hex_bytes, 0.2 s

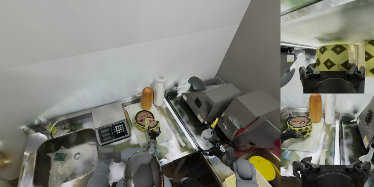R 442 1010 443, -34 57 74, 90 -2 43, 102. L 109 1165 689, 15 19 97, -99 3 15, 85. Camera 1243, -1 72 69, 100 2 0

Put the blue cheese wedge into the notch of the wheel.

80080080080080080000081A80980C800800800904
